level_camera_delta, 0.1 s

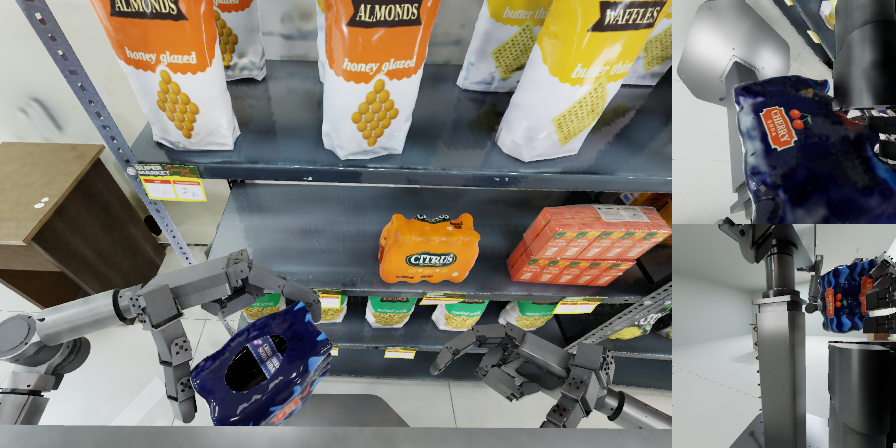R 261 542 99, -67 -1 -74, 49 -75 -43, 128, tips -102 -12 161, -186 -149 141, -165 -174 143, -51 -79 41, -35 -101 41. L -130 475 157, 36 66 -66, 55 43 72, 135, tips -100 -19 158, -183 166 127, -153 182 136, -46 83 41, -29 104 41. Base. Head 0 50. Camera 706, 1 76 65, 100 -1 0

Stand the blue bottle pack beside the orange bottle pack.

R500500500500500500498t500501500i500500500m500500500r500500501l500500500 L500500500500500500465t499500500m499501500r500500499l500500500 B499510498
